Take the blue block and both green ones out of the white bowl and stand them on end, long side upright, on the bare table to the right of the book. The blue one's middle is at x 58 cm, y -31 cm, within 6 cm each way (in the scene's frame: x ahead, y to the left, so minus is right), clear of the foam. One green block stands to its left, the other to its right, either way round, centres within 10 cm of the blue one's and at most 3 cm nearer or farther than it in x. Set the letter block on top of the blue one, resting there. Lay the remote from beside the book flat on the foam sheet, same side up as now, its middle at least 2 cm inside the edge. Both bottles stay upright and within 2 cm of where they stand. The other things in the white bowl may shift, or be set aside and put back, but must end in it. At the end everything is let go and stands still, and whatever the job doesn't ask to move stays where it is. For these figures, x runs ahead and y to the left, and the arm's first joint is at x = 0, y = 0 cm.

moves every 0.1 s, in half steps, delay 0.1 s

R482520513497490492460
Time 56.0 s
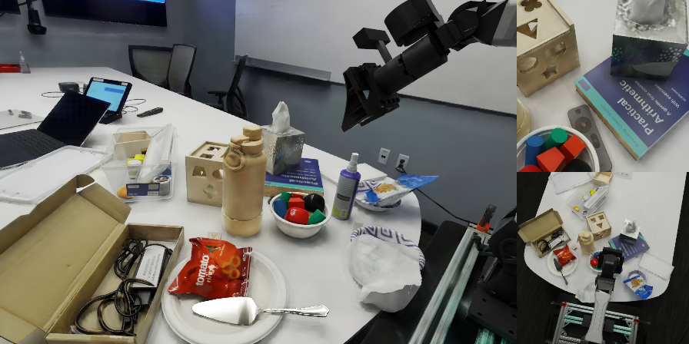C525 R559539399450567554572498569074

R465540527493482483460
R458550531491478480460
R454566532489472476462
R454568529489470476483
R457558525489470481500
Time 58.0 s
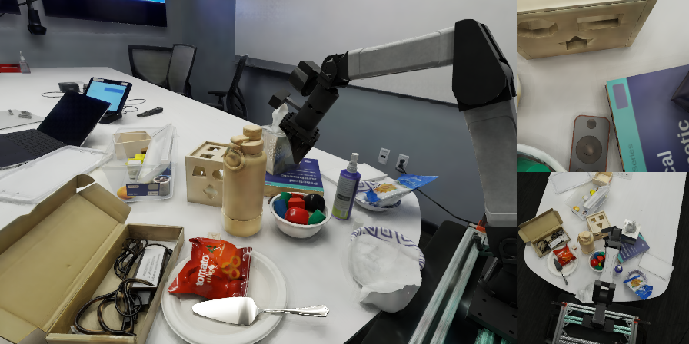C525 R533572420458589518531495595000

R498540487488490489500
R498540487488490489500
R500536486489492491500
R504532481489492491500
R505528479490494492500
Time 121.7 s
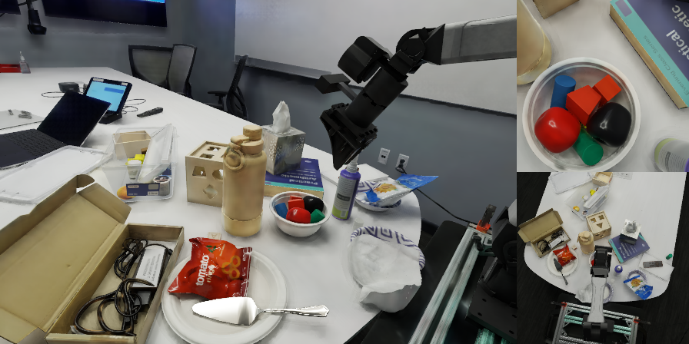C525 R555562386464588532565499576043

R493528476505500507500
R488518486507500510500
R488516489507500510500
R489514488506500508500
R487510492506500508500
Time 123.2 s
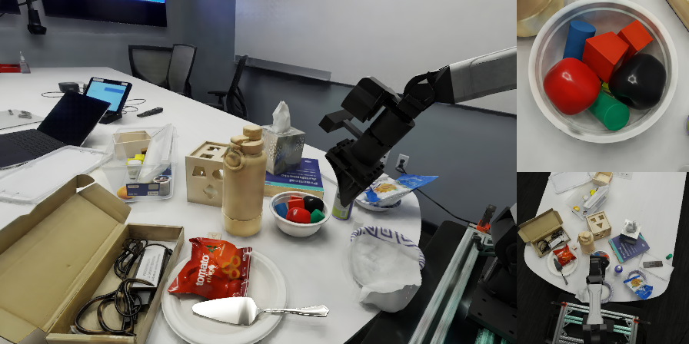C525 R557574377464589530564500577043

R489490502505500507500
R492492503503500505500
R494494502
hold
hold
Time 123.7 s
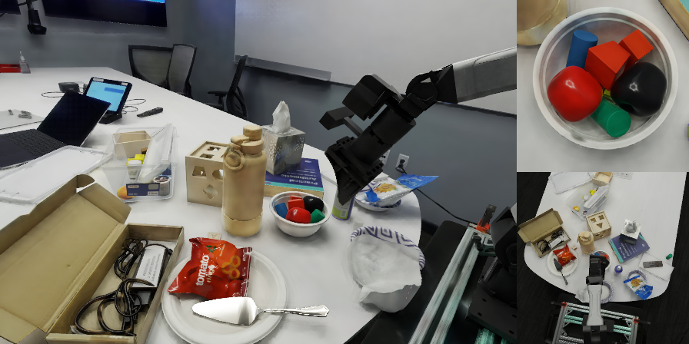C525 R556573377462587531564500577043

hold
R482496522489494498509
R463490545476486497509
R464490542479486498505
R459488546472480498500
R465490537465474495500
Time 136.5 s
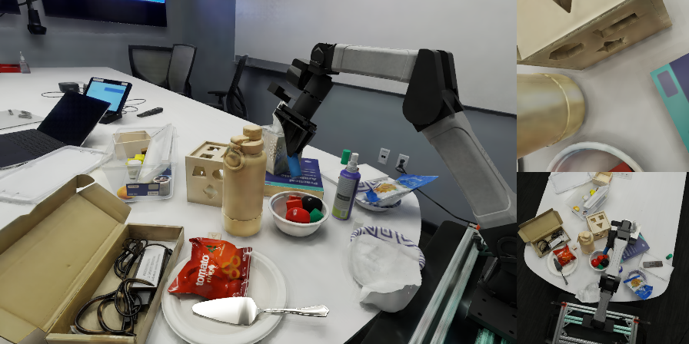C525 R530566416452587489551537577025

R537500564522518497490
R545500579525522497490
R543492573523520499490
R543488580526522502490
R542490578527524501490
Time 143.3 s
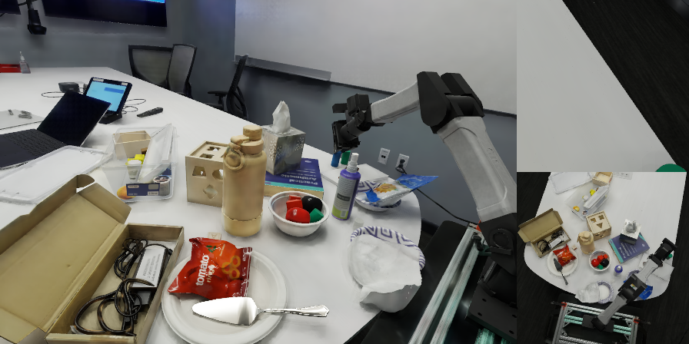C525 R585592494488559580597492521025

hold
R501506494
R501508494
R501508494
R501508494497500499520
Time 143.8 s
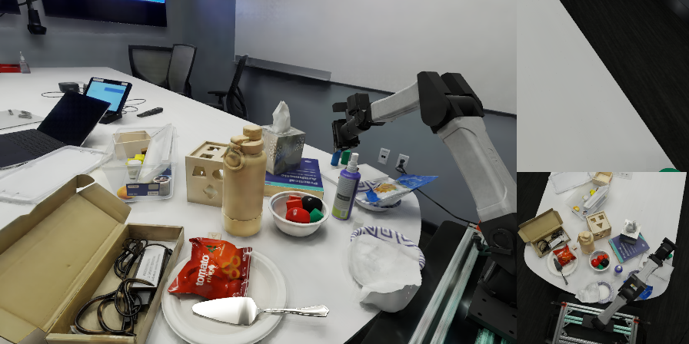C525 R585591495488559580598492521025

R501506494497500499520
R499506496497500499515
R499506496
R501504497
hold
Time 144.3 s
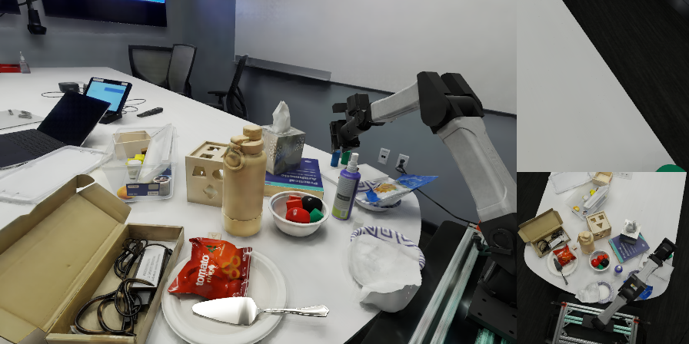C525 R585591494488560579597492521043

hold
hold
R504466471
R508432441
R514424415494500499500
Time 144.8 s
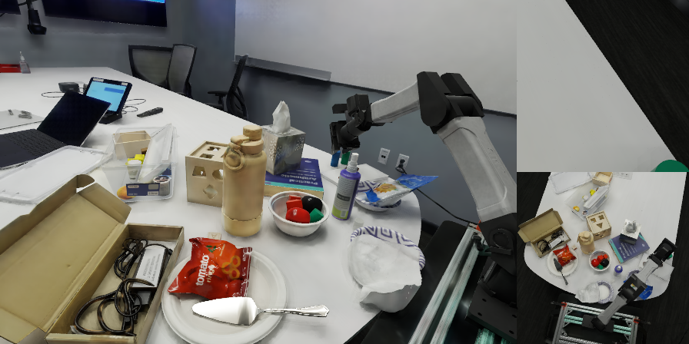C525 R586593490488563577597492521043

R514406415499500498500
R514404422503500501500
R509432443
R508456434498498501510
R504472422496494501510
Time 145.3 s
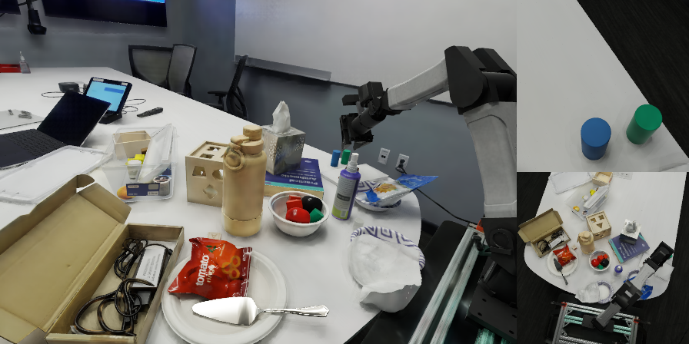C525 R589581477489564576598492521047

R505472402493492500505
R500462430498492501500
R494450436505488504500
R490450429506484505500
R490458408505482507500
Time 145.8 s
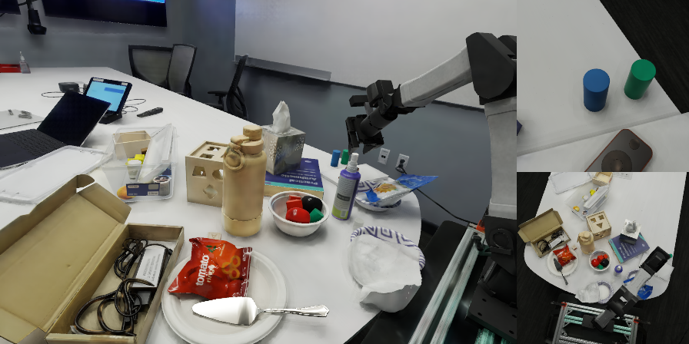C525 R592580463489569572597493522052

R486460434506484505500
R484456438509482506500
R482458432511478505500
R482462410508476504500
R481464433508480504500
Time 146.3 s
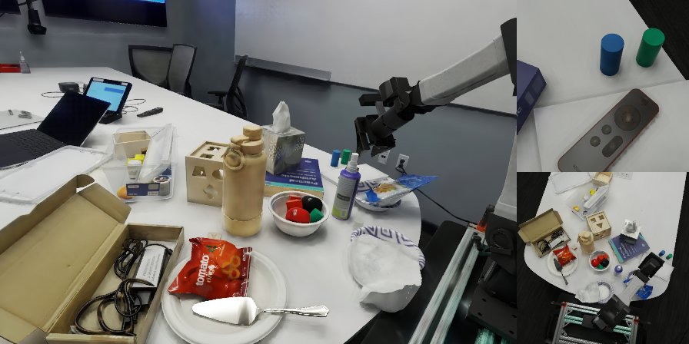C525 R593577448483570570596495528052

R480462436511478505486
R480468426509478506486
R485472404506476505495
R483472429508478504507
R481472430508478504500
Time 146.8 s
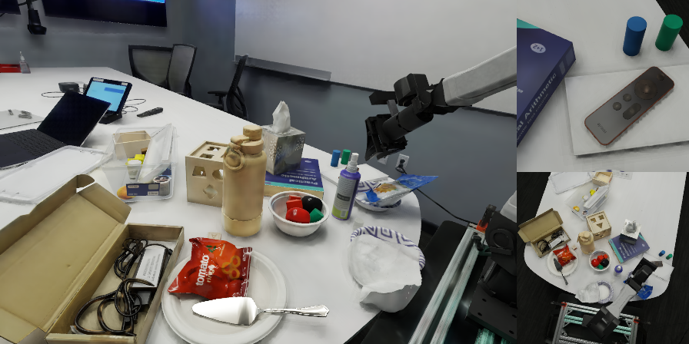C525 R592571433475567570593497536038

R481478420506476505500
R484484399503474505500
R484486421503478505500
R481486420503476505500
R480492414502474503500
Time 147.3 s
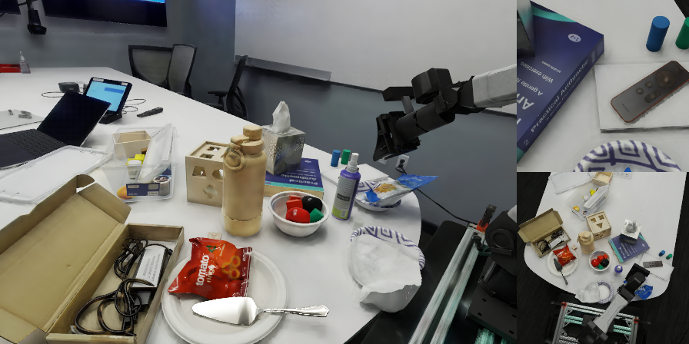C525 R591567423468564570590499543038

R480498394501472504500
R481498416499476503500
R479500417499474503500
R476506412498472504500
R475512393498470504500
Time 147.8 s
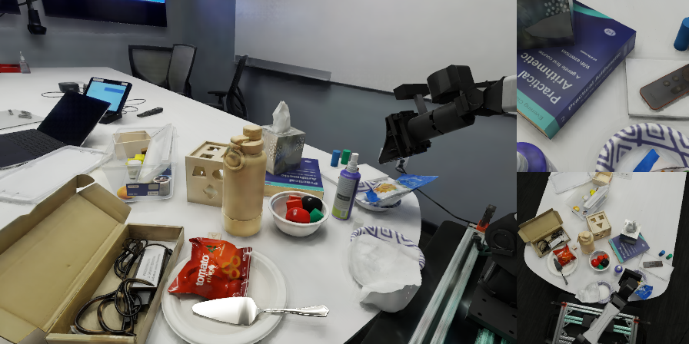C525 R589564409459561567585500553038

R480510414498474504500
R470518418496472505500
R463528419493470505500
R453536404493464505500
R465526425495472503500
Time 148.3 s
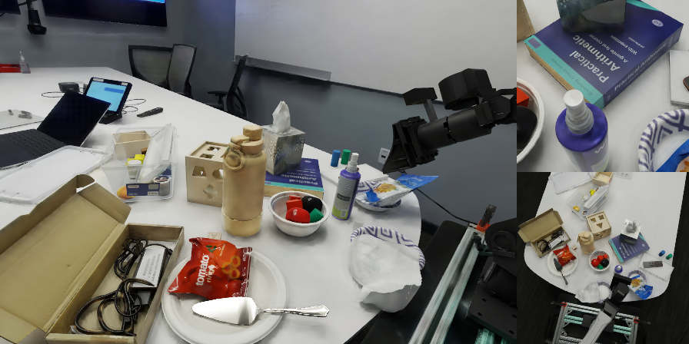C525 R584564395447560560576502564038

R459534441496472505500
R448544453495470506500
R437554451493468507500
R449536465496474508500
R453522484502482511500
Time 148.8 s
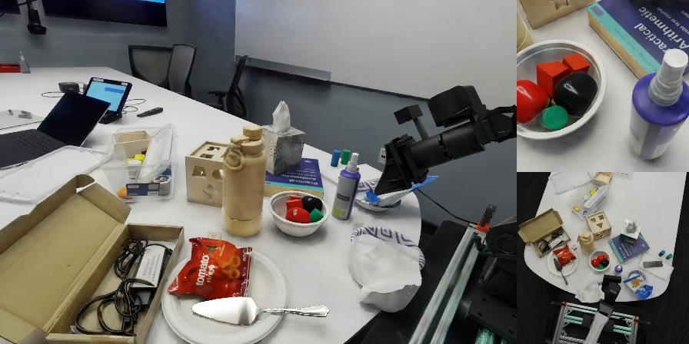C525 R575573384438564546564507577038

R454512497506486513500
R453516499507488510500
R459516497506490508500
R466510499507492510500
R473506504507494510500
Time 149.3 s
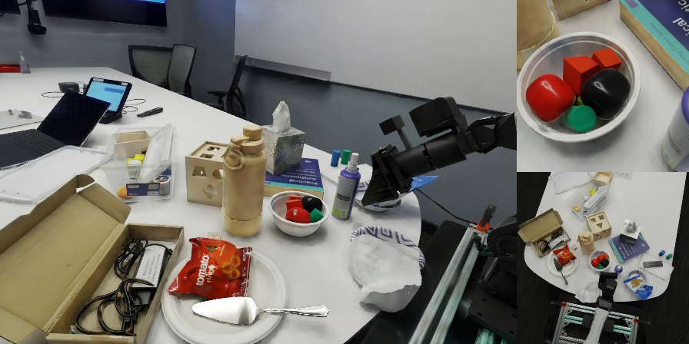C525 R568577383433563539557510582038

R478508503507496507500
R477508499507494507500
R478510496505494507500
R480510499505496507500
R484506499506496505500
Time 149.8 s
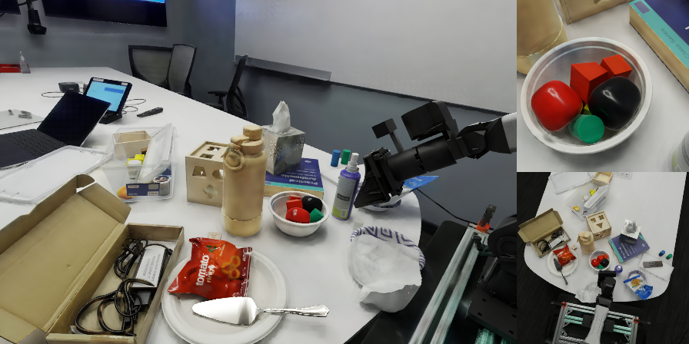C525 R565579383432562538555510583038

R491502497506498505500
R495500496506498505500
R496500498505498504500
R497500495505498504500
R498500497505498504500
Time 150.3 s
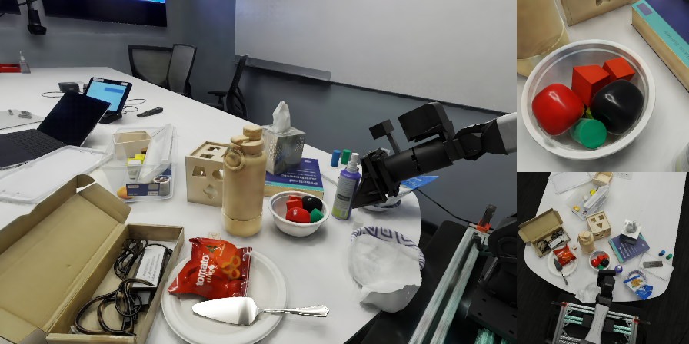C525 R563580384431562538555510583038

R498500497
R497496499
R496494501
R498496501
hold
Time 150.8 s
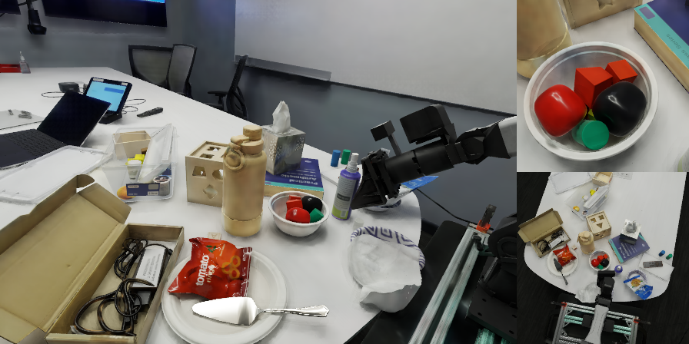C525 R563580383430560538554509584038

hold
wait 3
R481508515
R465514527501496497500
R453514535
R450498540506496501500
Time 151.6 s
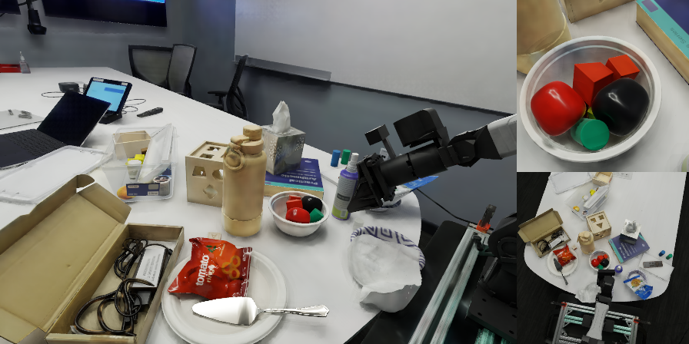C525 R561586383432565535553511584038

R454472542512498506500
R456472538513500508500
R462482529509500506500
R467494523505500504500
R470496520
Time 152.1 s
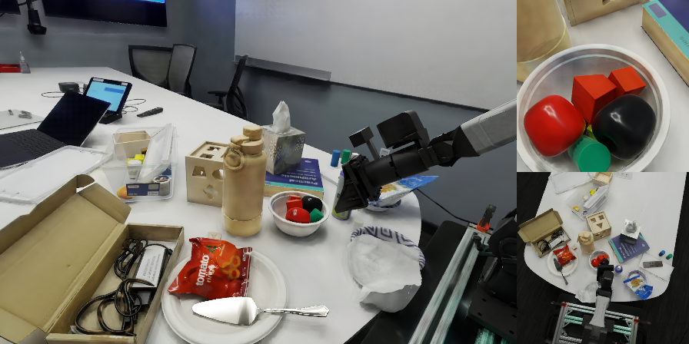C525 R556586387431563535551509585038

R470492520506502505500
R468488520506500505500
R466488521506500505500
R470490520505502504500
R474486518505502507500
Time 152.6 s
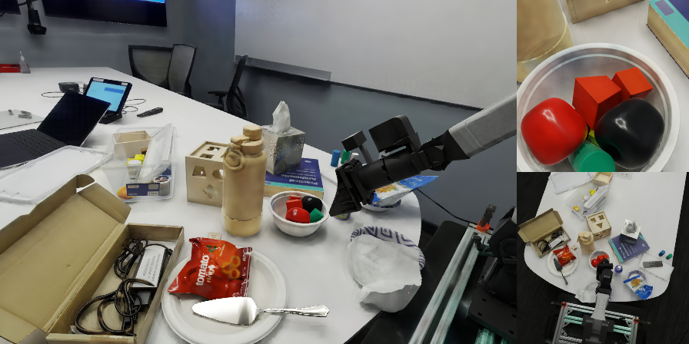C525 R553588388431563535551509586038

R480482516505502507500
R483482517503502505500
R486484515
R485486513
R488488511
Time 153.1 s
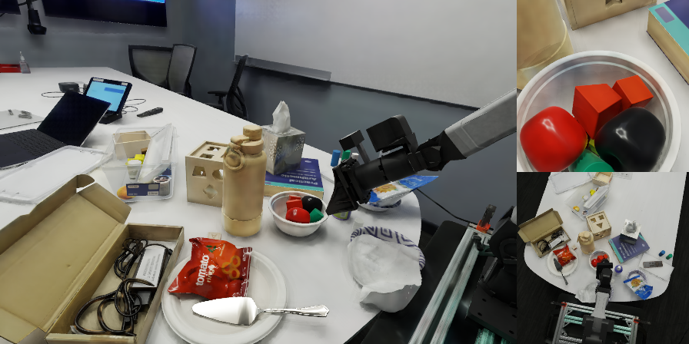C525 R551587389430562536551508585038

R492494506
hold
hold
hold
hold
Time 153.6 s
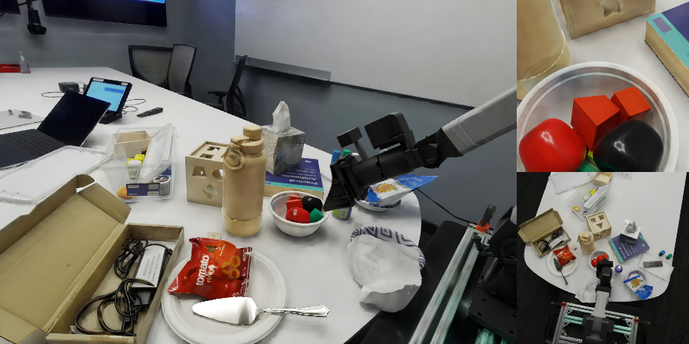C525 R550587390430561537552508585038

hold
R497504499
R494510499
R491512501
R489510502
R489508502
R488506504
R489506505
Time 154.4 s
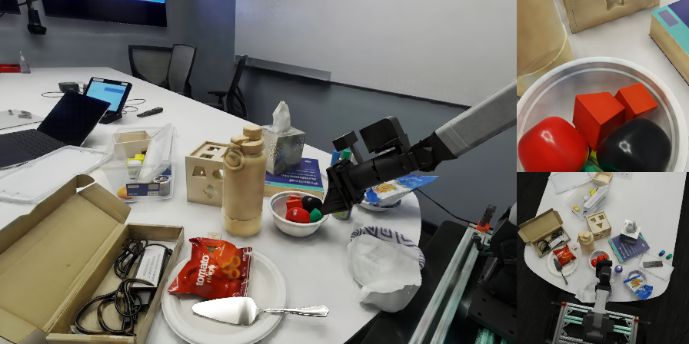C525 R548589390430562536551508585038

R489506505
R489506505
R488506504
R489508502
R491508504
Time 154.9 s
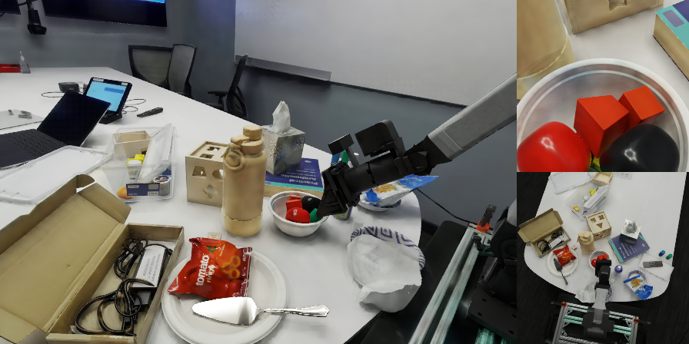C525 R546591390430562536551508585038

R491508504
R491510504
R494506502
R498504501
hold
